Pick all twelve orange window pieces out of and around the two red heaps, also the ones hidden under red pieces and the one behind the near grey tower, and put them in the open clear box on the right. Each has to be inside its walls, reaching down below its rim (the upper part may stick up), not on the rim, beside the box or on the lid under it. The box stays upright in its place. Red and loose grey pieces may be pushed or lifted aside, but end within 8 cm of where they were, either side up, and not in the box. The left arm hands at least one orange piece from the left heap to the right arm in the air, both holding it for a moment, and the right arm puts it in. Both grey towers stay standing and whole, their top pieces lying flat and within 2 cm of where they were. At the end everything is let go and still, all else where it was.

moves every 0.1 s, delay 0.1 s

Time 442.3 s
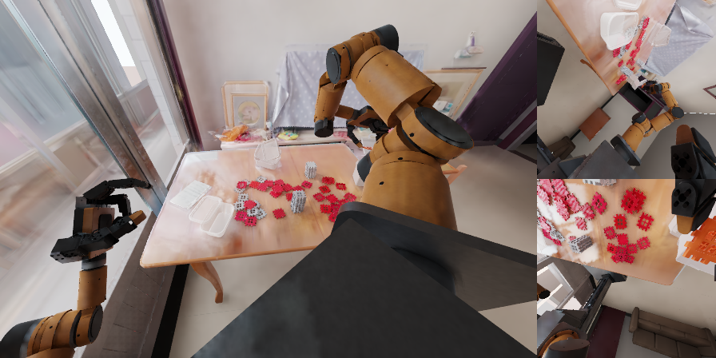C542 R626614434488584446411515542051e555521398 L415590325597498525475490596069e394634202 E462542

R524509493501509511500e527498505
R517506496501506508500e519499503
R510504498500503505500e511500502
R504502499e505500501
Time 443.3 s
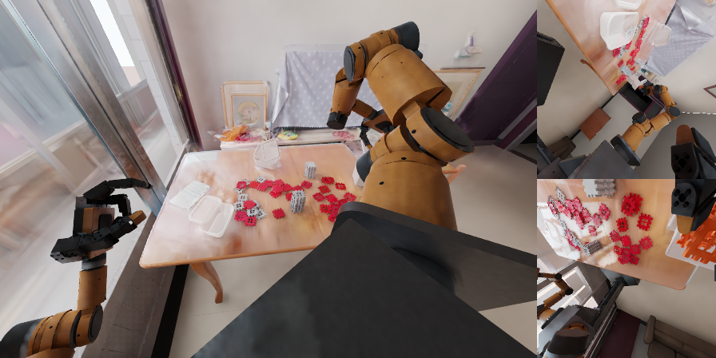C542 R634618432473581449414503551050e565521401 L415590325597498525475490596069e394634202 E462542

R500510499
R501507499
R501507500
R500505500
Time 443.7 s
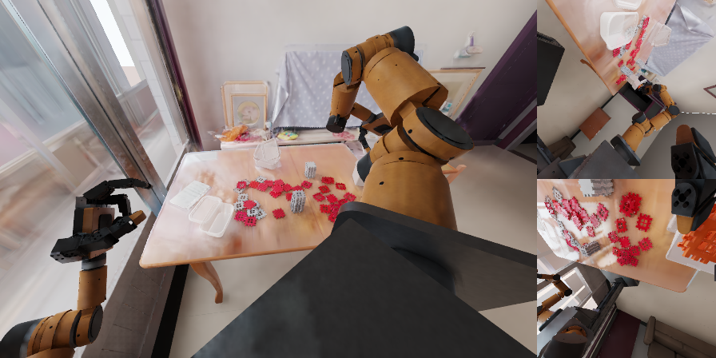C542 R634622432473581449414503551050e564524402 L415590325597498525475490596069e394634202 E462542

R500503500
R500502500500500500520
R500501500500500500520
R500500500500500500506
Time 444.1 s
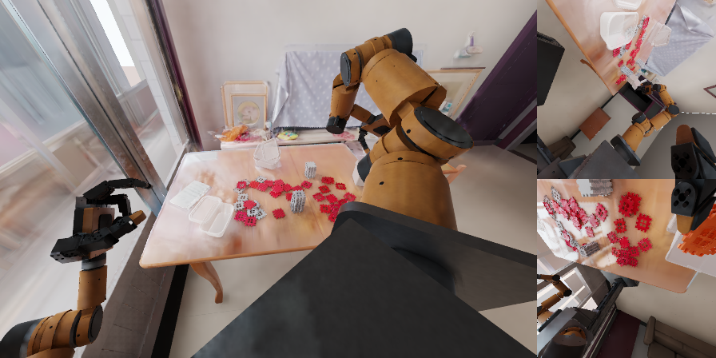C542 R634623432473581449414503551070e564524402 L415590325597498525475490596069e394634202 E462542

hold
hold
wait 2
R500498500
R500495500
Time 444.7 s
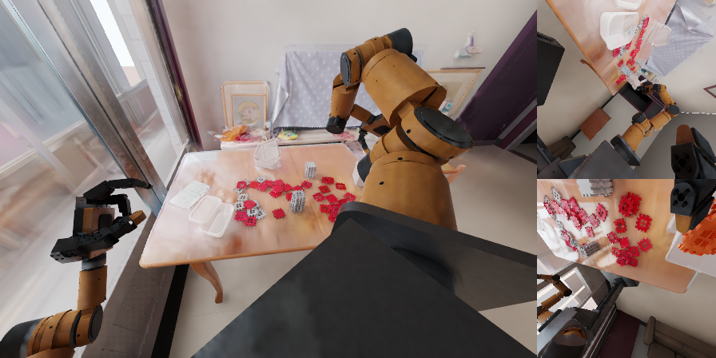C542 R634622432473581449414503551069e564524402 L415590325597498525475490596069e394634202 E462542

R500490500
R500487500
R500487501
R500487501
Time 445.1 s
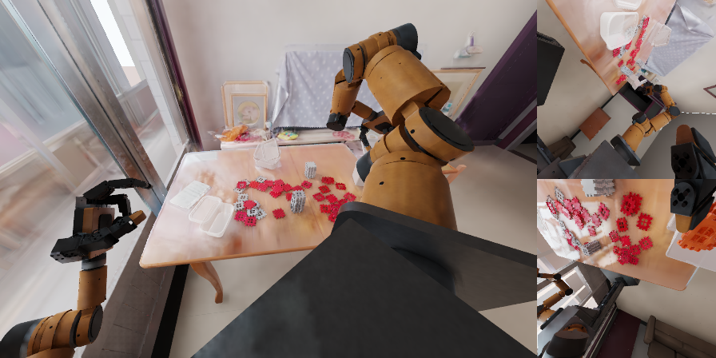C542 R634617432473581448414503551069e565521400 L415590325597498525475490596069e394634202 E462542

R499486500
R499486500
R500487501
R500488501
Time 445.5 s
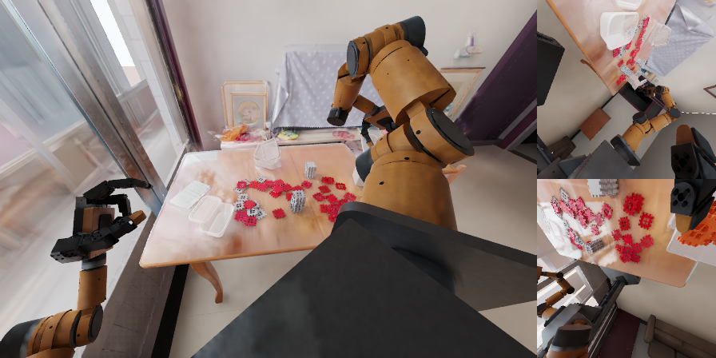C542 R634611432473581448414503551069e566517398 L415590325597498525475490596069e394634202 E462542

R499493500
R499499500
hold
hold
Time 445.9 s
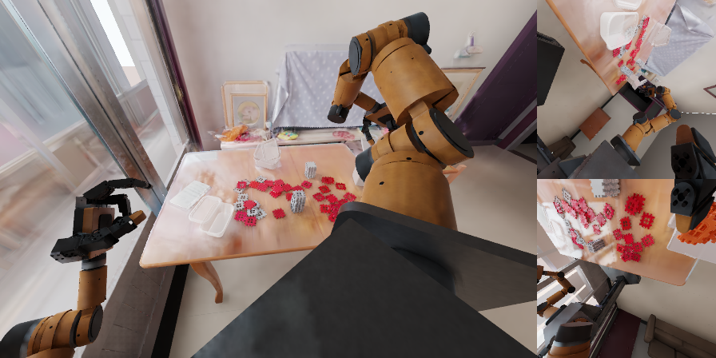C542 R634610432473581449414503551069e565517398 L415590325597498525475490596069e394634202 E462542

R494504496500502499500e495502501
R480514485501506496500e483509503
R466525470500511492500e470517505
R460531455498513489500e463526507
R464531448497513487500e464530506
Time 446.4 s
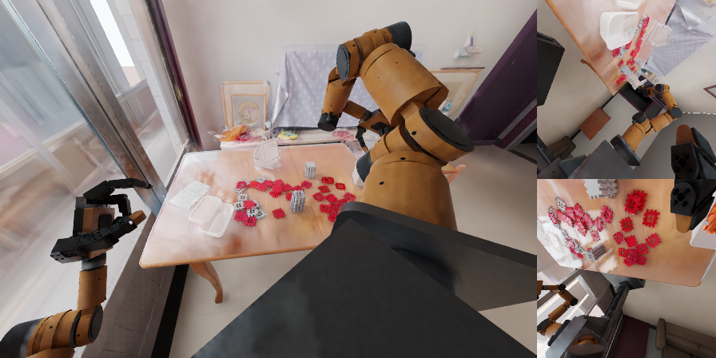C542 R621619420474585454424512564069e556523399 L415590325597498525475490596069e394634202 E462542

R474524450496510487500e471529505
R485515466496506491500e482521503
R495506487498502496500e493510502
R499502498
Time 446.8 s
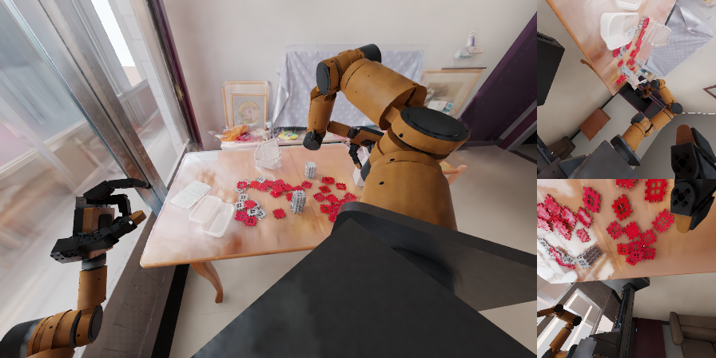C542 R613626406481586452433524570069e547531401 L415590325597498525475490596069e394634202 E462542

hold
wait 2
R497509496e496504500
R488531485501498501500e483517499
R480555467501497501500e470533496
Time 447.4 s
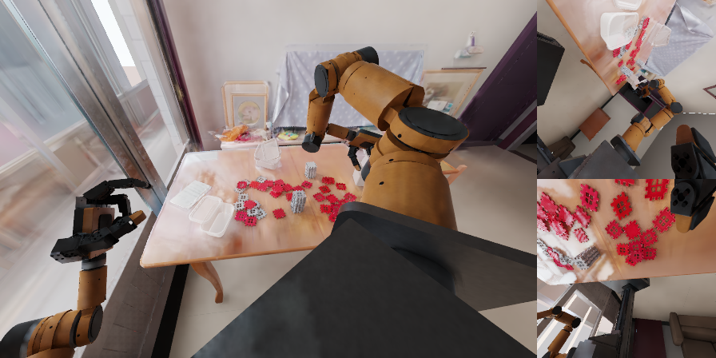C542 R611632403481586454432522570069e543537400 L415590325597498525475490596069e394634202 E462542

R479568446e465547495
R484567431498500499500e468553492
R491552430497502499500e475548491
R497530451497502499500e486531493
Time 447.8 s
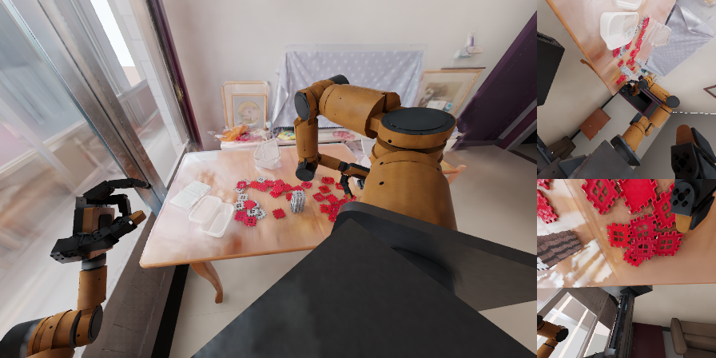C542 R603659378481586453432523570069e532552398 L415590325597498525475490596069e394634202 E462542

R500511480e495513497
R500502496
hold
hold
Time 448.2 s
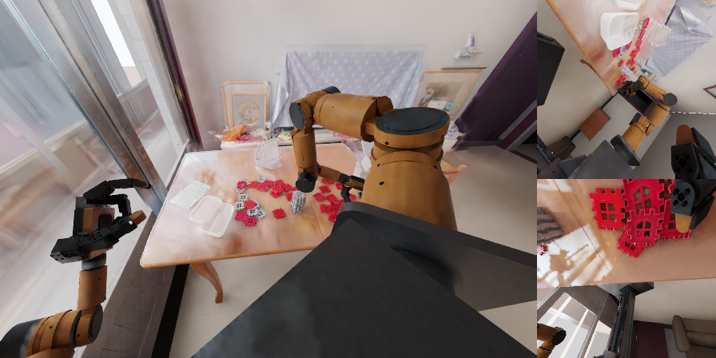C542 R603662373481586452433524570069e529559397 L415590325597498525475490596069e394634202 E462542

hold
R500506500
R499511500
R500510500
R500507500
R500505500
